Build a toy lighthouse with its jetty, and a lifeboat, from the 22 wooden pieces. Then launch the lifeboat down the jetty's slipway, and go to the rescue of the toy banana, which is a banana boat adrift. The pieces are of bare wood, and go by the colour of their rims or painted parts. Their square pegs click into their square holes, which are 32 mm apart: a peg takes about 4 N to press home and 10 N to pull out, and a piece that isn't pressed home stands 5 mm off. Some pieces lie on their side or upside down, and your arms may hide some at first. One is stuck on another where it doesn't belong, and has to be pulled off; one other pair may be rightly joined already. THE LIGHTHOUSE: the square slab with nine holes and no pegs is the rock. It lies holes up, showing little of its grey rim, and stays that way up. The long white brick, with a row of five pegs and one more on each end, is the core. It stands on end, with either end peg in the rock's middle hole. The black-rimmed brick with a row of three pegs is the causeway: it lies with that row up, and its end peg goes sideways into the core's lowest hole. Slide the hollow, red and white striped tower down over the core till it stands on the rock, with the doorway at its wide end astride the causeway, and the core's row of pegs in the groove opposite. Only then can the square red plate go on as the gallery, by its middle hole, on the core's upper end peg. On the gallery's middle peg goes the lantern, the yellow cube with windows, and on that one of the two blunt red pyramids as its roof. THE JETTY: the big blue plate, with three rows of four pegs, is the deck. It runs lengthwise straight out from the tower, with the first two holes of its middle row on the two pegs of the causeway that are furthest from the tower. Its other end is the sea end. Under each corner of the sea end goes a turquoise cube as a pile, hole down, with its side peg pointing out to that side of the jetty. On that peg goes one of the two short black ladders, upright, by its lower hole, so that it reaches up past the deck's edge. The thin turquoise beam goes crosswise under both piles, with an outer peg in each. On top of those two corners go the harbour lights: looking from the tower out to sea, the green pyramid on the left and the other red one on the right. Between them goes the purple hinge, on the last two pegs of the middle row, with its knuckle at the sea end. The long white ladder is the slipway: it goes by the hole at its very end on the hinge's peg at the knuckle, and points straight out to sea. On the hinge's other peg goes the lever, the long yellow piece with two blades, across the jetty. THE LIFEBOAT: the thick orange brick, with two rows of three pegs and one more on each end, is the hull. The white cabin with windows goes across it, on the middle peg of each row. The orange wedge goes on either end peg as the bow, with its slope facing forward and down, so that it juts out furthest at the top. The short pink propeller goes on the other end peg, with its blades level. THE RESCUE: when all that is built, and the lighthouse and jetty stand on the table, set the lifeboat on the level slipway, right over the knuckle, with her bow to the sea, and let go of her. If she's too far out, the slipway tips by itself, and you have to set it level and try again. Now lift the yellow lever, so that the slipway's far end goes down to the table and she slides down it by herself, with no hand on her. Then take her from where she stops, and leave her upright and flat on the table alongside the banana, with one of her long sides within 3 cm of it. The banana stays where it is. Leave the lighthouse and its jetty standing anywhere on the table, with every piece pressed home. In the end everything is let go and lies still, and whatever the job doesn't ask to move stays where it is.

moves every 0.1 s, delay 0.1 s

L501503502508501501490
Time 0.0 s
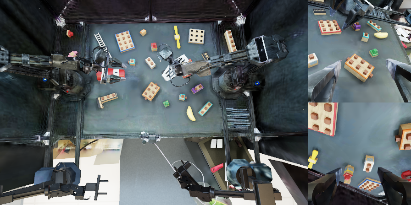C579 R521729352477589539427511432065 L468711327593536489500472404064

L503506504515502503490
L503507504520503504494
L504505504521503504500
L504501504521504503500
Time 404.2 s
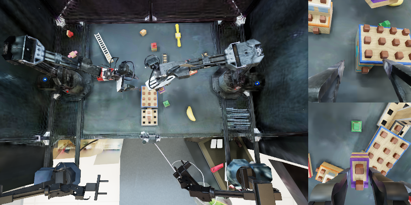C579 R507726322498600498409497458031 L479740323581556486500476403054

R475510503501521497490 L497508499
R475511503501521498490 L497509500
R476512503501521497490 L497508500
R479517503500518497490 L497508500
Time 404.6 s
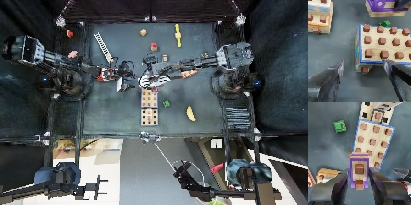C579 R500726321497600499401497484031 L479740323581556486500476403054

R483522505501515497490 L497507499
R487522504501511498490 L497508499
R492522503501506498490 L498508500
R496523503500503497490 L497509500
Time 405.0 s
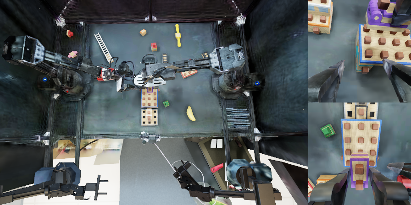C579 R496729321497600499400497498031 L479740323581556486500476403054

R498522503500501497490 L497509500
R500523504501501496490 L498508500
R502524504501501496490 L497509499
R503526505501501495490 L499507499
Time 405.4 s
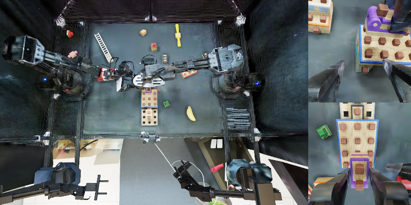C579 R495731321497600499400497499031 L479740323581556486500476403054

R503523503501501496490 L498507500
R503520504501501496490 L497508500
R502518504501500496490 L497508500
R502516504501500496490 L498507500
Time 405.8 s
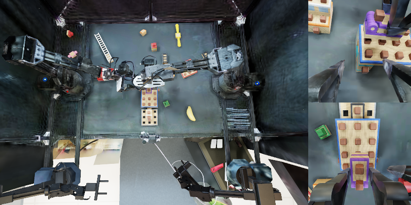C579 R495732321497600499400497499031 L479740323581556486500476403054

R503516503501500496490 L497509499500500503500
R502516504501501496490 L498508500
R503517503501500496490 L498508499
R502516504501500496490 L497508500
R503516503501500496490 L497509500
R502516503501500496490 L498508499
R503516503500500496490 L498507499
R502516503500501496490 L498508500
R502516503500501496490 L498508500
R502515504501500496490 L498507500
R502515504501500496490 L498508500
R503520503500501495490 L498508500
R505525501500501494490 L498508500
R506528502500501494490 L498509500
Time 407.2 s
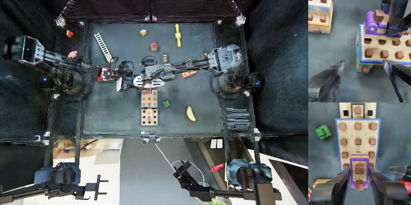C579 R495734321498600499400498499031 L479740323581557486500476403054

R506527503500501495490 L498508500
R505526503500501495490 L498508499
R504522503501501495490 L498507499
R503519504501501496490 L498508500
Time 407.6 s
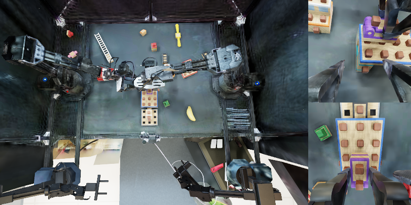C579 R496737321499600498400499500031 L479740323581557486500476403054

R503519503501501496490 L498508500
R503519503501500496490 L498507500
R504519504501500496490 L498507500
R504520503501500496490 L498508500
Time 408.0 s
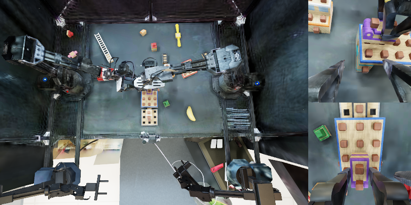C579 R496738321499600498400499500031 L479740323581557486500476403054

R503519504501500496490 L498507500
R503519503500500496490 L498509499
R504520503500500496490 L498508499
R504522504501500495490 L498509499
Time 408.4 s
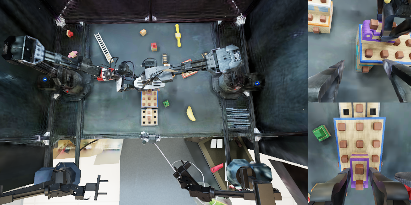C579 R496739321499600498400499500031 L479740323581557486500476403054

R504520504501500496490 L498508500
R503519503501500496490 L498507499
R503517503501500496490 L498508500
R504516503501500496490 L499507500
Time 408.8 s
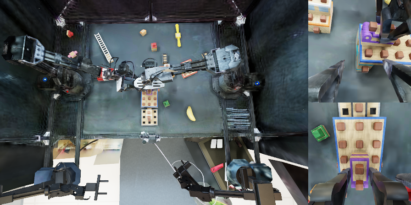C579 R496739321499600498400499500031 L479740323581557486501476403054

R503517503501500496490 L498507499
R504517503501500495490 L498508500
R504517503501500495490 L498509499
R503516503501500496490 L498508500
R503517504501500496490 L498507500
R503516503501500496490 L498508500
R503517503501500496490 L498508500
R503516503501500496490 L498507499
R503517503501500496490 L498508499
R503517502501500496490 L498508500
R506525503501500494490 L498509500
R508532504501500493490 L498508500
R508532504501500493490 L498508499
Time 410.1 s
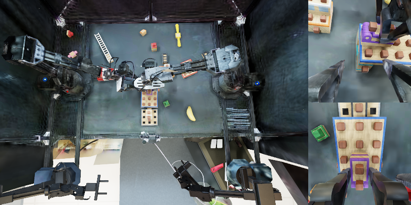C579 R496740321499600498400499500031 L479740323581557486500476403054

R510535504501500492490 L498508500
R512536505502500491490 L498507500
R512535505502500491490 L498507500
R512534505501500491490 L499507499
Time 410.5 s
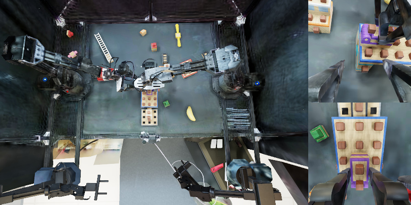C579 R496741321499600498400499500031 L479740323581557486500476403054

R512532505501500491490 L499506500
R511533504501500491490 L498509500
R511532505502500492490 L498509500
R512533506502500491490 L498508499
R512533504501500491490 L498507499
R512533504501500491490 L498508500
R506522504501500494490 L498508500
R502514503501500497490 L499507500
R503516503501500496490 L498509499
R504517503501500496490 L498509499
R504517504501500496490 L498508499
R503515504501500496490 L497509499
R503515503501500496490 L498507500
R503516503501500496490 L498509500
R504517504501500496490 L498508499
R503516503501500496490 L498507500
R504517503501500496490 L498508499
R504516503501500496490 L498507500
R504516503501500496490 L498507499
R504516504501500496490 L498508500
R504517503501500496490 L498507499
R503516503501500496490 L498508499
R504517503501500496490 L498507498
R504517503501500496490 L498507500
R504517503501500496518 L498508500
R504517503501500496518 L498508499
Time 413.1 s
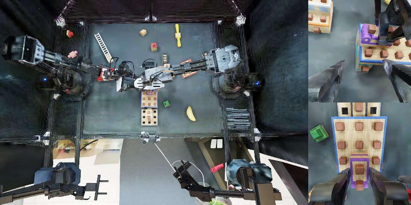C579 R496741321499600498400499500034 L479740323581557486500476403054

R504517503501500496513 L498509500
R504517504501500496500 L498507499
R504516503501500496500 L497509500
R504516503501500496500 L498508500
R504516502501500496500 L498508500
R502501503501500497500 L498508500
R499486502500500498500 L498507499
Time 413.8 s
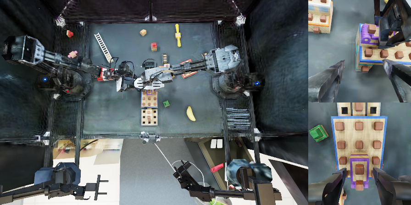C579 R496741321499600498400499500047 L479740323581557486500476403054

R498486501 L498508500
R503485513500503500500 L498508500
R510488527501506499500 L498507500
R513488533500507499500 L498508500
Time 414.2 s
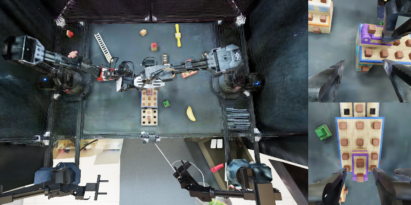C579 R497734323498600498400498502047 L479740323581557486500476403054

R518495538500509497500 L498509499
R521498537500510497500 L498507499
R522501534500509497500 L498507500
R524501533500509498500 L512504499500499505500
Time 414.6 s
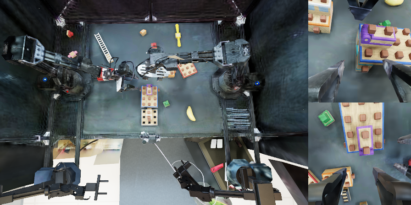C579 R502729336498600498401498513047 L479740323581557486500476403054

R525504532500509497500 L526499499501497508500
R526503534500509498500 L537495499502496510500
R529505534500510497500 L538493497502496511500
R530506533499511497500 L537489496502495511500
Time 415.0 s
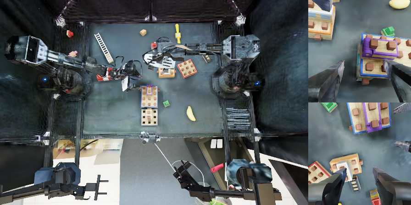C579 R510727347497600499403498524047 L489737323577564491507478403054

R530506531499510497500 L534487496502496510500
R532508529499510497500 L530487494501496510500
R534508528500510497500 L528486491499496511500
R534509526500510497500 L526486489499496510500
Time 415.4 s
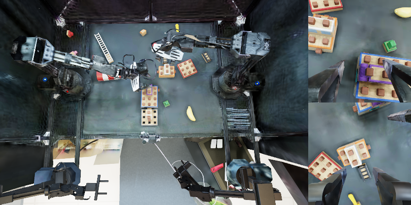C579 R520725357497600499406498535047 L499730322570572496515481403054

R536511524499510497500 L524488486499496511500
R537512524499511497500 L522488483499497512500
R537512521499510496500 L520488483499497512500
R537512519499511497500 L518496479499497513500
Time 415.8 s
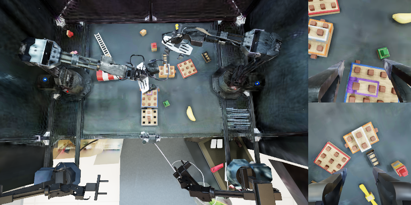C579 R532725365496600499412497546047 L506724318560580498521483404054

R540514517499511496500 L517503476498496514500
R539515516498511496500 L516506476498496514500
R541515514498511496500 L515513474499496514500
R542517512498512496500 L513521473500496514500
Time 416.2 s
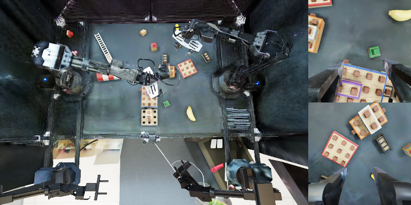C579 R544726370496600500418497558047 L510725310547588499528484405054

R541517509498511496500 L510526473500496514500
R541518507498511497500 L509529473502495513500
R542520504497512496500 L507532475502495513500
R539520503497511496500 L505533477503495513500
